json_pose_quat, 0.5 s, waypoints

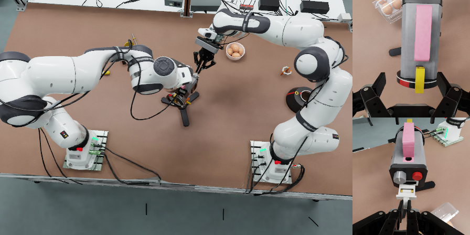R 383 -79 214, -60 35 -72, 51 86 0, 11. L 220 37 276, 24 -10 -96, -47 -88 -2, 88. Camera -302 10 1276, 36 1 -93, 6 -100 1
{"right": {"position": [0.383, -0.079, 0.214], "rotation": [0.360, -0.243, -0.896, -0.098], "gripper": 0.011}, "left": {"position": [0.220, 0.037, 0.276], "rotation": [0.021, 0.962, -0.240, 0.131], "gripper": 0.088}}

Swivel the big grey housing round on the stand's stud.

{"right": {"position": [0.384, -0.077, 0.213], "rotation": [0.363, -0.243, -0.894, -0.099], "gripper": 0.000}, "left": {"position": [0.222, 0.017, 0.264], "rotation": [0.035, 0.956, -0.260, 0.130]}}
